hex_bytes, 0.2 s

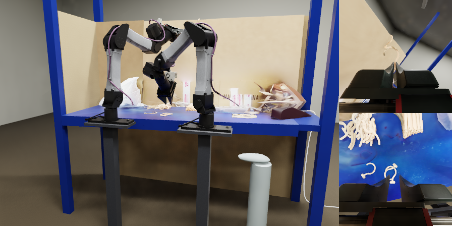R -5 192 1286, 31 65 69, 91 1 -42, 29. L 79 -201 1486, 66 -54 52, 15 -59 -80, 5. Camera 268, 0 19 98, 100 0 0

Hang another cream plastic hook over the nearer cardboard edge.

7CA7F183280C8047F0A9080D7FC8188028197F3FFF
